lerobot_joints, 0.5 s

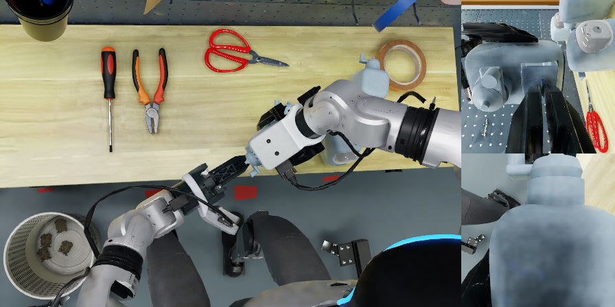R joints -98 -36 99 6 34 18 51, 237 1 152, -19 26 -95, 82 57 -1, 60. L joints -9 39 -27 10 81 -33 38, 212 41 140, 53 -85 -3, -2 2 -100, 3. Camera 148 202 876, 10 -18 -98, 0 -98 18
{"right_j1.pos": -97.5, "right_j2.pos": -35.6, "right_j3.pos": 99.2, "right_j4.pos": 5.7, "right_j5.pos": 33.7, "right_j6.pos": 17.9, "right_j7.pos": 50.7, "right_grip.pos": 73, "left_j1.pos": -9.3, "left_j2.pos": 39.2, "left_j3.pos": -27.4, "left_j4.pos": 10.1, "left_j5.pos": 81.1, "left_j6.pos": -33.0, "left_j7.pos": 37.7, "left_grip.pos": 4}

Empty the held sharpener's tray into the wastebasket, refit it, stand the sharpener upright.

{"right_j1.pos": -97.3, "right_j2.pos": -35.4, "right_j3.pos": 99.0, "right_j4.pos": 5.8, "right_j5.pos": 33.7, "right_j6.pos": 16.5, "right_j7.pos": 51.0, "right_grip.pos": 24, "left_j1.pos": -10.4, "left_j2.pos": 39.2, "left_j3.pos": -27.5, "left_j4.pos": 10.8, "left_j5.pos": 80.9, "left_j6.pos": -33.8, "left_j7.pos": 38.7, "left_grip.pos": 19}
